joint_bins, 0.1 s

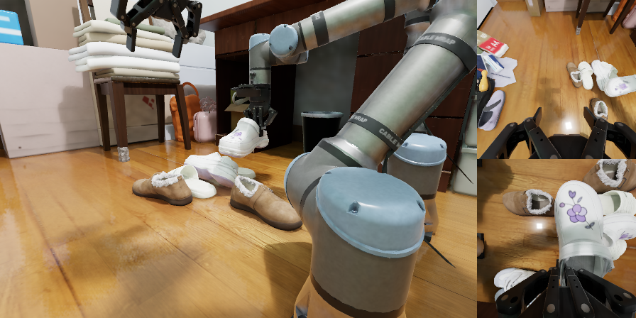R joints -66 -87 -111 -74 90 -74, 460 -161 207, -2 -1 -100, 99 13 -2, 9. L joints -44 -53 -111 -85 71 42, 371 280 414, 47 0 -88, 0 -100 -1, 88. Camera -64 522 339, 66 -71 -26, -73 -68 0

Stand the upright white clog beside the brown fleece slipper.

132 133 123 127 127 110 0 128 128 128 128 128 128 255
